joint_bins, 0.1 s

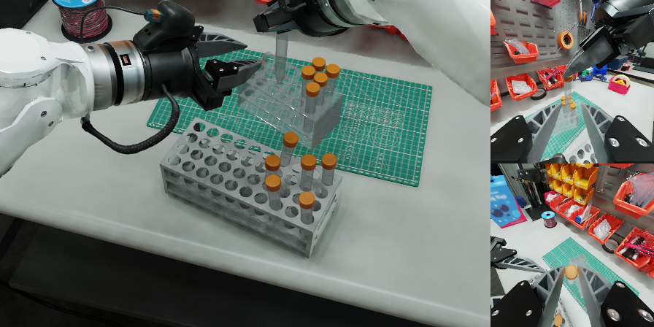R joints 37 -72 -26 -72 129 43 -6, 607 78 269, 55 48 -69, 67 -75 1, 20. L joints 23 -19 -31 -105 -81 27 -17, 562 119 232, 64 -71 -31, -74 -67 2, 31. Camera 13 0 765, 58 13 -80, 21 -98 0

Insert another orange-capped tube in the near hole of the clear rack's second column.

124 127 126 129 133 123 118 43 120 129 123 115 112 150 149 100
